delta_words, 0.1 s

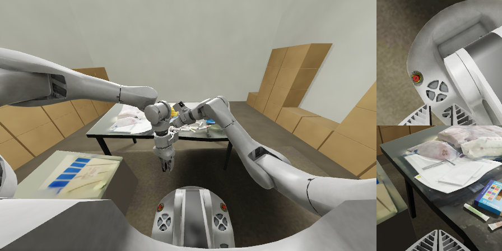R -141 367 629, -68 54 49, 59 0 81, 0. L -113 497 379, 0 100 0, 87 0 -49, 22. Base. Camera 554, 0 51 86, 100 0 0

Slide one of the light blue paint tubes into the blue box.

R right 0 tipaway 0 L open 1 B509502491
